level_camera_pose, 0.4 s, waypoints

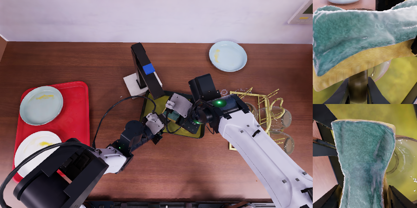R 91 588 171, -31 94 16, 48 0 88, 45. L 40 644 177, 75 35 56, 60 -1 -80, 17. Camera 707, 0 93 36, 100 0 0
R523647293469594516548500588045 L510661294575535556560499420017

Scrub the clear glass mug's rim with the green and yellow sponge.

R533647303471594515547500588000 L510661294575535556560500420000
